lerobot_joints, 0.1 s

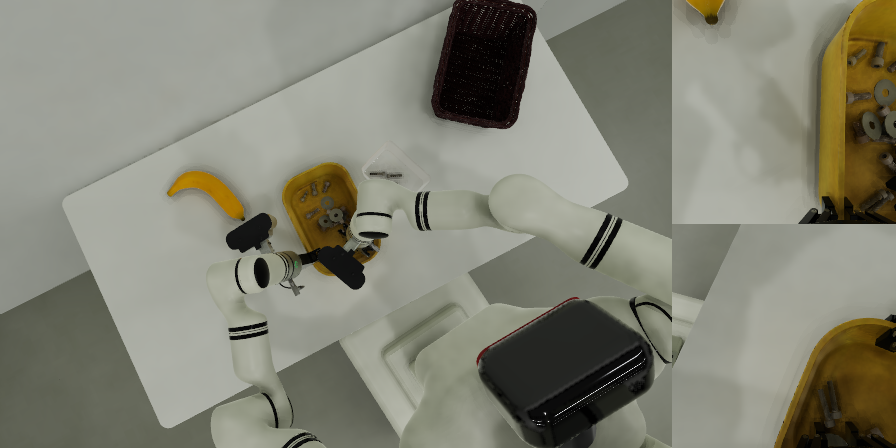R joints 94 125 -153 -28 96 61 -55, 300 60 26, -5 11 -99, 95 30 -1, 23. L joints -36 -104 103 67 -56 -86 -20, 318 158 49, -7 -29 -95, -8 -95 29, 9. Camera 273 122 1007, 9 -5 -99, -53 -85 0
{"right_j1.pos": 93.6, "right_j2.pos": 125.1, "right_j3.pos": -153.4, "right_j4.pos": -27.6, "right_j5.pos": 95.9, "right_j6.pos": 60.7, "right_j7.pos": -55.4, "right_grip.pos": 38, "left_j1.pos": -35.6, "left_j2.pos": -103.7, "left_j3.pos": 103.1, "left_j4.pos": 66.9, "left_j5.pos": -56.0, "left_j6.pos": -85.8, "left_j7.pos": -19.5, "left_grip.pos": 15}

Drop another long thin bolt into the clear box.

{"right_j1.pos": 93.5, "right_j2.pos": 126.5, "right_j3.pos": -153.0, "right_j4.pos": -24.8, "right_j5.pos": 96.3, "right_j6.pos": 60.3, "right_j7.pos": -57.1, "right_grip.pos": 40, "left_j1.pos": -35.6, "left_j2.pos": -103.7, "left_j3.pos": 103.1, "left_j4.pos": 66.9, "left_j5.pos": -56.0, "left_j6.pos": -85.8, "left_j7.pos": -19.5, "left_grip.pos": 8}
